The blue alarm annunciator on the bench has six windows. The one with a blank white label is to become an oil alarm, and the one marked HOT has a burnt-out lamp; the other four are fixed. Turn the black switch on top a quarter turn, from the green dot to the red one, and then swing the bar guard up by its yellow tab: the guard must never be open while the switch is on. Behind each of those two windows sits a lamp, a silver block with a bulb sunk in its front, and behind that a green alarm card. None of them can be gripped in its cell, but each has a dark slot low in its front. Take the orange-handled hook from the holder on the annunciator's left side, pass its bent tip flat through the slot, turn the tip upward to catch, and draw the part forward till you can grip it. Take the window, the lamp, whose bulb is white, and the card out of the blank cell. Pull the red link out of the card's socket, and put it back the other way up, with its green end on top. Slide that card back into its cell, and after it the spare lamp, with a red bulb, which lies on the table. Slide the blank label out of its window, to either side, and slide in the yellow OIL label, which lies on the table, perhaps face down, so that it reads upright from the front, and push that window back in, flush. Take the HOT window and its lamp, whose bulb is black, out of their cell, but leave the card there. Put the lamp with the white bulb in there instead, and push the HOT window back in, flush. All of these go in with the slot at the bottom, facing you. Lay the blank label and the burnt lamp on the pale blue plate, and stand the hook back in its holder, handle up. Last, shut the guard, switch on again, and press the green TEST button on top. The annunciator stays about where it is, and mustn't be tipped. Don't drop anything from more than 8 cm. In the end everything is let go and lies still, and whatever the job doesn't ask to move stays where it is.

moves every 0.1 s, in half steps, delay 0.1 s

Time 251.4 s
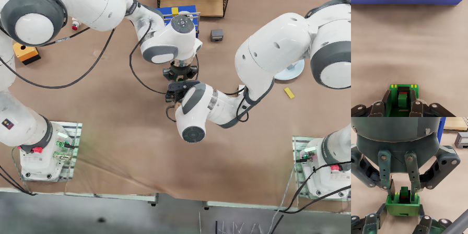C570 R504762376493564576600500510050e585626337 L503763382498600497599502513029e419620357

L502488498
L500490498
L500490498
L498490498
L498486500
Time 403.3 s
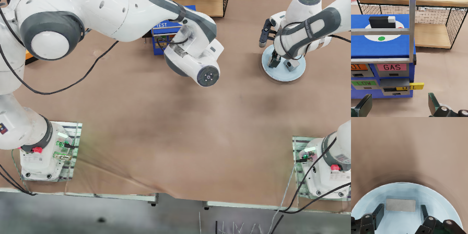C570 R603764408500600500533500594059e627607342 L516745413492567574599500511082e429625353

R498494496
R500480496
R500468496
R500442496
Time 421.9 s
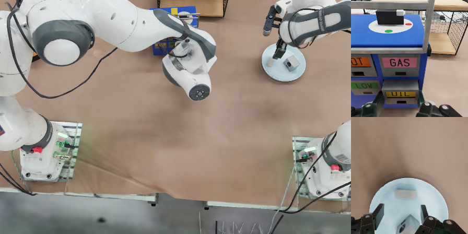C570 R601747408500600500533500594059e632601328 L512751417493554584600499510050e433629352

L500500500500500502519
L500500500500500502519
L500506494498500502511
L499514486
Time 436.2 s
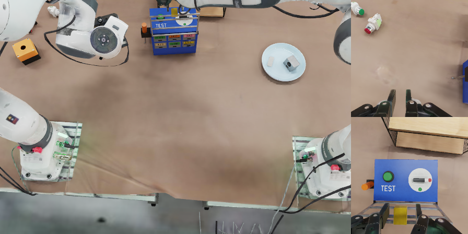C570 R499700420500599517600499507043e600619345 L436736405482585549594500535016e384598321

R494508504
R494504504
R494502504
R494502504
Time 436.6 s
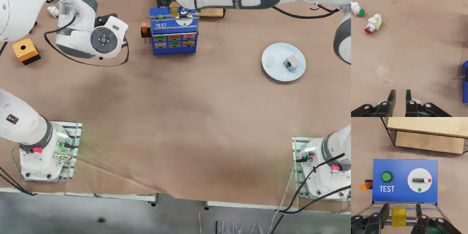C570 R499701421500598517600499507043e600619345 L436736405482585549594500535016e384598321

R494502502
R496502502
R496502502
R496502500
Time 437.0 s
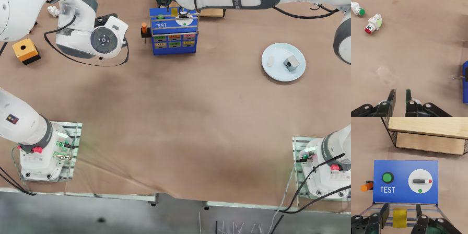C570 R498701421500598518600499507043e600619345 L436736405482585549594500535016e384598321

R496502500
R496502500
R496502500
R496502500
R496502500
R496502500
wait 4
R498500502500500502460
R498498502500500502460
R500498502500500500460
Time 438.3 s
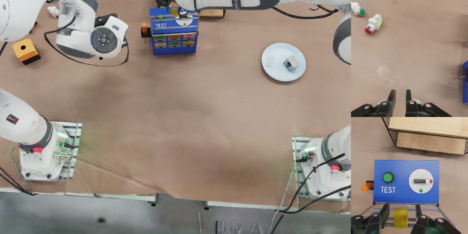C570 R498701421499598518600500507035e600619345 L436736405482585549594500535016e384598321

R504500500498500500472
R508500502498500498476
R508500502498500498476
R508500502498500498476
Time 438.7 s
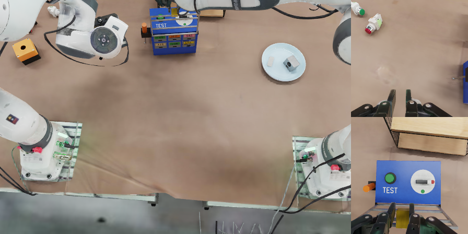C570 R497701421498598519600500507023e600619345 L436736405482585550594500535016e384598321

R508500502
R508500502
R508500502
R508500502
R508500500
R508500496
R508500492500500498490
R509498479506500500490
R510498465510500499490
R513498445518500499490
R514500425524500501490
R516508403530500502490
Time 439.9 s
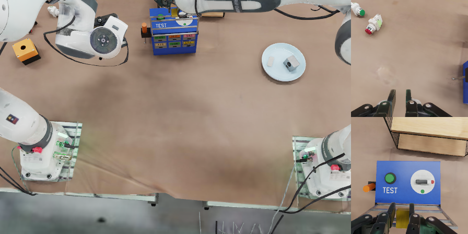C570 R497701420499598522600500507023e601618343 L436736405482585550594500535016e384598321

R517516387530500502490
R517530377532500504490
R517544373532498504490
R517562381532498506490
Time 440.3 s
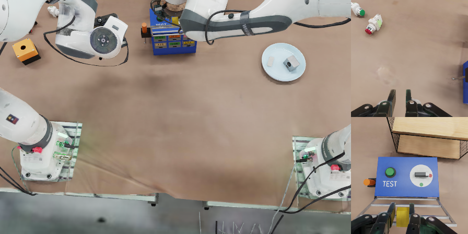C570 R498701410500593538600498506023e604611334 L436736405482585550594500535016e384598321

R515574387530496506490
R514590399530496506490
R513600409528494506490
R512610425528494506490
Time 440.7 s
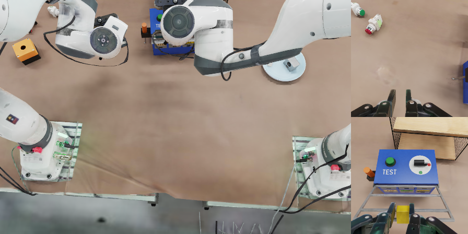C570 R499708397500583555600497504023e605608327 L436736405482585550594500535016e384598321

R511616441526494506490
R510622459526494506490
R508626473526494504490
R508626492526496502490
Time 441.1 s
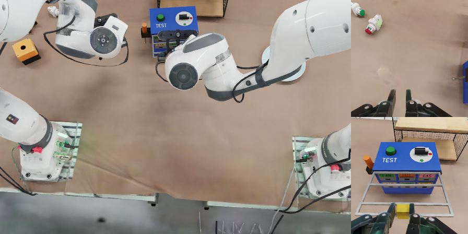C570 R500721389497572569600500505023e601609325 L436736405482585550594500535016e384598321

R506624508528498502490
R506616526530498500490
R504608538530498500490
R503598552526500500490
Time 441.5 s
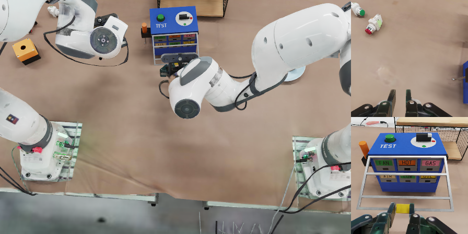C570 R500737389494560579600501507023e592616327 L436736405482585550594500535016e384598321

R502590562522500499490
R500578568514502499490
R500568572510502499490
R500552572
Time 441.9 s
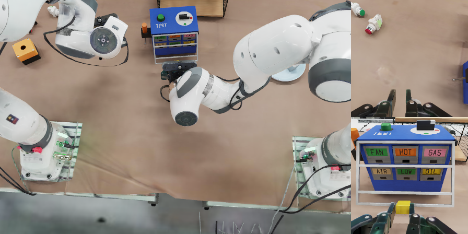C570 R499750397494552585600500507023e583625330 L436736405482585550594500535016e384598321

R500542570
R500532566
R500526562
R501518556
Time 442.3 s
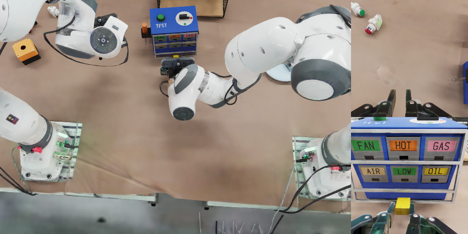C570 R499756405495549587600500506024e579632334 L436736405482585550594500535016e384598321

R501514550
R502508538
R504504526
R505502516
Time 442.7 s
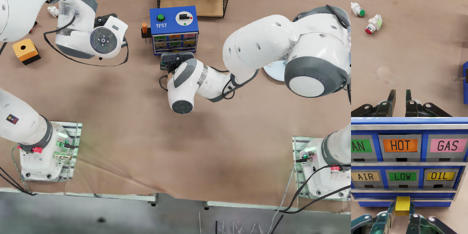C570 R498759412495549587600501505024e578635337 L436736405482585550594500535016e384598321

R505500510
R504500506
R504500506
R504500506
R504500506
R504500506
R504500506
R504500506
R504500506
R504500506
R504500506
R504500506
R504500506
R504500506496496498520 L510490503500494498519
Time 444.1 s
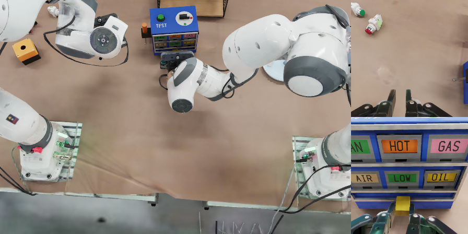C570 R498759413495549587600501505023e578635337 L436736405482585550594500535016e384598321

R504500506498496498520 L519482509502486494519
R506500504496496498520 L551458521501466484517
R504500498496494498514 L580436531503448476506
R499500476496494498500 L617416545500430468500
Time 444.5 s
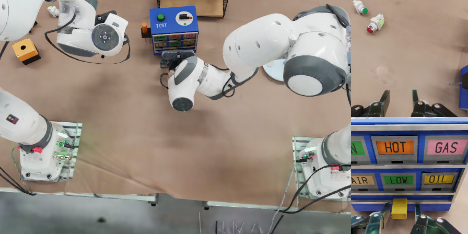C570 R499759415496549587600500504042e578635338 L438733407481585549590495543035e384598321

R498498460498494498500 L643410550496418462500
R504490434498494498539 L661420553488412459500
R509482409498494498539 L674438556477412457500
R522456391498496498538 L682460562467412458500
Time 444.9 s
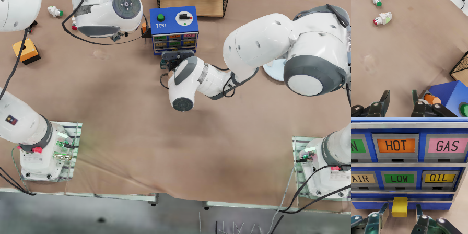C570 R499759413495550587600500505050e578635337 L455716414481588543563477574035e387598323

R535432384498498500526 L688476565460414458500
R552410389498500500514 L694496567454418459500
R562398396 L700510568450422459500
R563408412 L690532563454436467500
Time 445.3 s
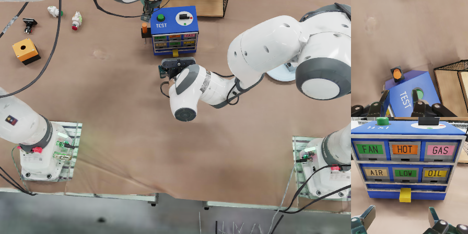C570 R499752402493549587600500508082e581628332 L478707423488597523520479596035e397602338

R560424424 L678546560458450472500
R549452441 L643554542467468482500
R539476454 L612554526475482487500
R530492460 L575540508482490493500
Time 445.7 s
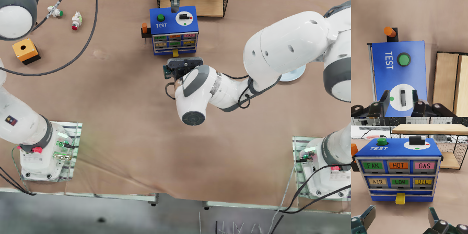C570 R504741396493549587600501508082e588619328 L499711433498600507494493600035e408613356

R524498465 L548522495486496497500
R520500465 L529510488488498499500
R518498467 L521504487490498499500
R514494471 L519506485490498499500
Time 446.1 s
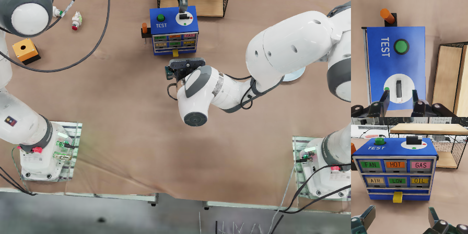C570 R506741394494550587600500507082e589618327 L504713435499600504491496600035e412618361

R509492479 L519512485490500497500
R505492490 L515514489492500498500
R504494498 L512514495
L506510502
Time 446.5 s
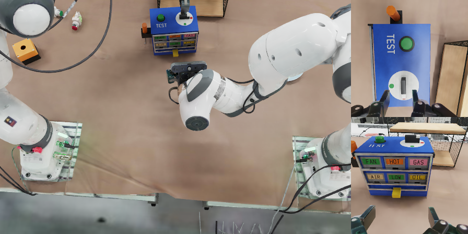C570 R508740391494550586600500507082e590616325 L506714433500600501490499599035e413619361

R498502504 L504504504
R498504504
R498504504 L498496500
R498506504 L496494498
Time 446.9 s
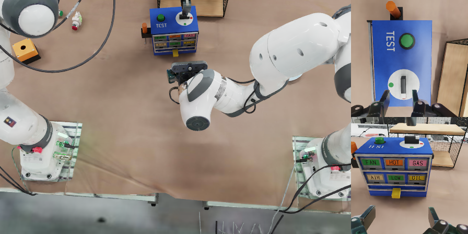C570 R508740391494550586600499507082e591616325 L507715433500600499490501599035e414620362

R498506504 L496496498
R498504504 L496498498
R496504502 L496498498
R496504502 L496498498
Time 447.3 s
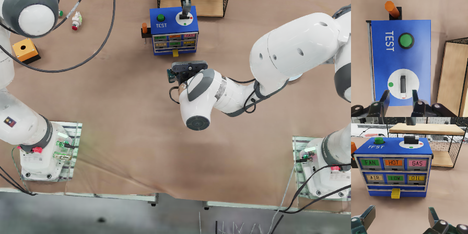C570 R508740391494550586600499507082e591616325 L507715434500600499491501600035e414620362

R496504500 L496498498
R496504500 L496498498
R496504500 L496498498
R496504500 L496498498
R496504500 L496498498
R496504500 L496498496
R496504500 L496498496
R496504500 L496498496
R494504500 L496498496
R494502500 L496500496
R494502500 L496502498
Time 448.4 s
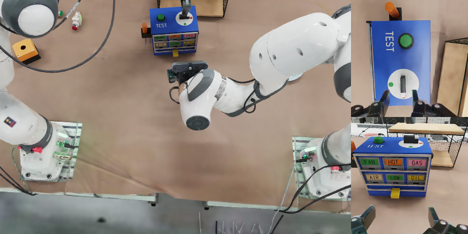C570 R508740391494550586600499507082e591616325 L507714434500600500491500600035e414620362

R496502500 L498502498
hold
hold
hold
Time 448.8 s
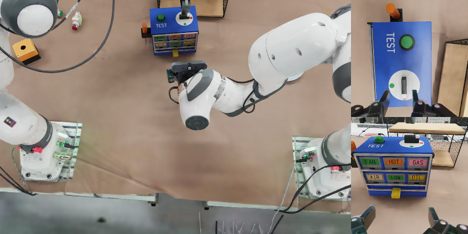C570 R508740391494550586600499507082e590616325 L507715433499600499491501600035e414620361

hold
L502508502
L502514502
L504532504
L506546504
L510556505
L512562507
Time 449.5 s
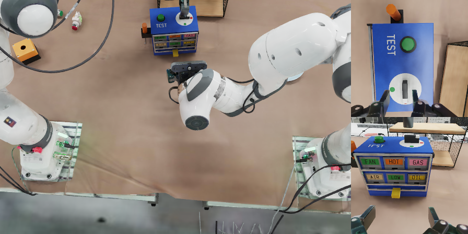C570 R508741391494550586600499507082e590616325 L505718432499600499491501600035e414620362

L517554509
L519546511
L519532513e522516503
L519522513e522514499
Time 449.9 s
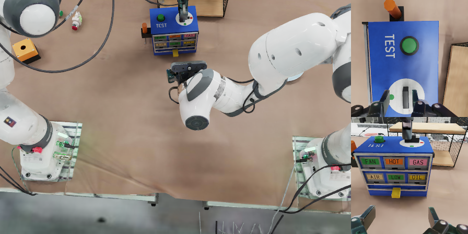C570 R508741391494550586600499507082e590616325 L505723432499600498491502600035e415621362

L521516511
L522512507
L522510507
L521510509
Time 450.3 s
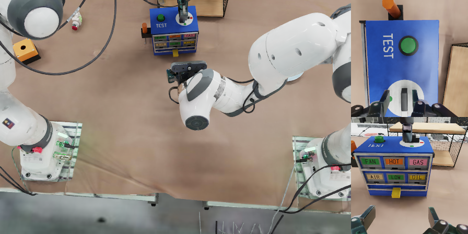C570 R508741391494550586600499507082e590616325 L505725432499600499490501600035e416621361

L517510509
L514510507
L512508505
L510504505
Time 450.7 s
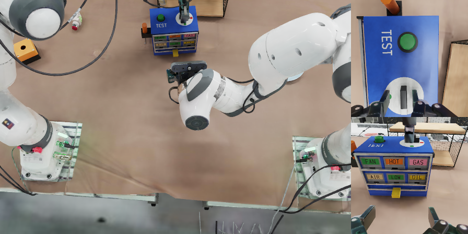C570 R508741391494550586600499507082e590616325 L506726433499600500491500600035e417622362

L506500506
L502498504
hold
L498498498
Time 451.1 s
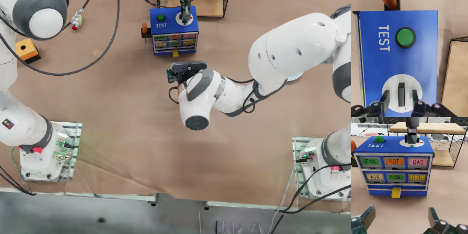C570 R508741391494550586600499507082e590616325 L508726434500600500491500600035e417623362

L498498496
L496498496
L496498496
L496498496
L496498496
L496498496
L496498496
L496498496
L498498498
hold
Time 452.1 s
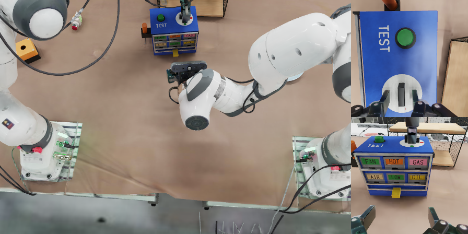C570 R508741391494550586600499507082e590616325 L507726434500600500491500600035e417623362

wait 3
L500498498500498500465
L500498498500498500465
L500498498500498500467
L498498498500498500481
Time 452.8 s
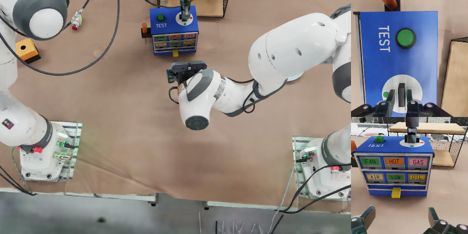C570 R508741391494550586600499507082e590616325 L507726434500600499491501600014e417623362

L500498498500498500489
L500498498500498500489
L500498498500498500489
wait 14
L500498498500508500490
L498498498500516500490
L498498498500540500490
L498498498500562500490
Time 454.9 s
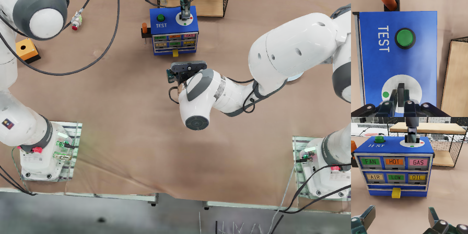C570 R508741391494550586600499507082e590616325 L507726434500600499493501600010e417623362

L498498498500586500490
L498498498502600500490
L498498498502608500490
L498498498502612500490
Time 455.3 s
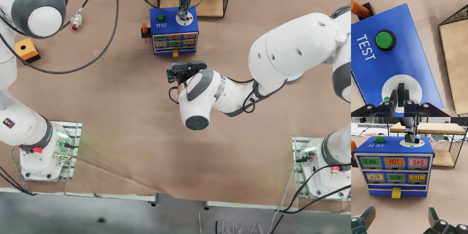C570 R508741391494550586600499507082e590616325 L507726434500600499531501595010e416623363

L498498498502614500490
L498498498502616500490
L498498498502616500490
L498498500502614500490
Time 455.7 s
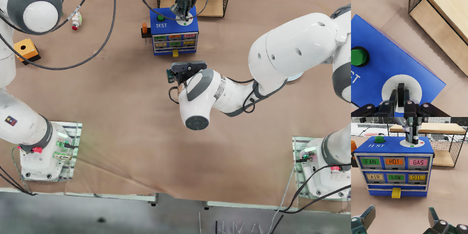C570 R508741391494550586600499507082e590616325 L507726434500600499576501565010e415623365

L498498500504602500490
L498498500504588502490
L498498500502564502490
L498498500502546502490
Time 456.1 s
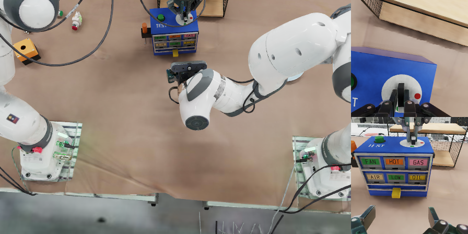C570 R508741391494550586600499507082e590616325 L507726434501600499597500524010e413624367

L498498500502530502490
L498498500502520502490
L498496500502514502524
L498496500502512502524
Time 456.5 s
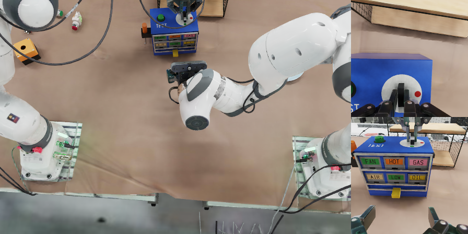C570 R508741391494550586600499507082e590616325 L507726434501600499599500513010e413624368

L498484500502510502524
L496472506504510502515
L491458517504506502500
L487448521504502502500
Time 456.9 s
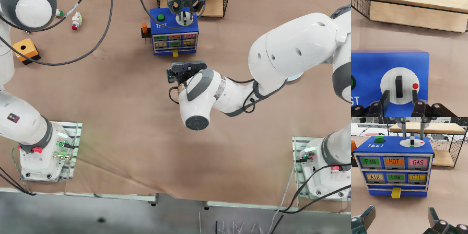C570 R508741391494550586600499507082e590616325 L508724431500600498599500511034e412623367

L467450520
L451458519
L419474515
L390490506
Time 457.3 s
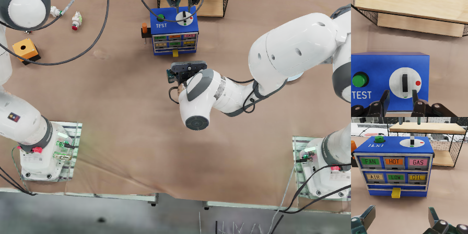C570 R508741391494550586600499507082e590616325 L505715433499600500599501511034e410620365

L382504499500504498465
L383512495502502496465
L414526495502502496467
L440538494504502496481
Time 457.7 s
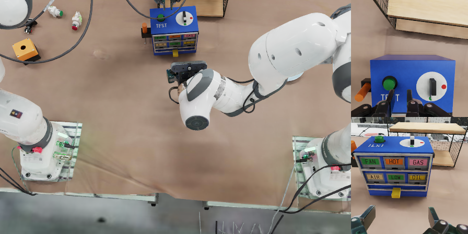C570 R508741391494550586600499507082e590616325 L490714434498600499599503511011e403614361

L470544494504504494495
L490546497502504494500
L496538502502504494500
L498528508502504494500
